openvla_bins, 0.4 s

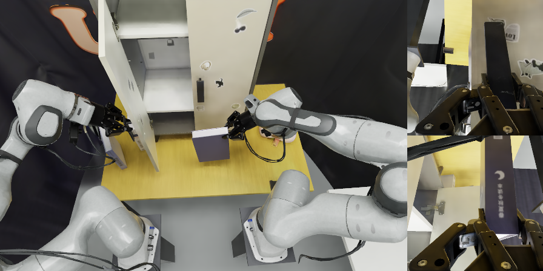R 91 -11 1048, -69 40 60, 7 87 -49, 37. L -281 -38 892, 63 25 74, -23 -85 48, 32. Camera 1313, -1 -49 -87

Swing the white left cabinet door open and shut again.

128 128 128 128 128 128 0 122 129 128 128 133 133 0
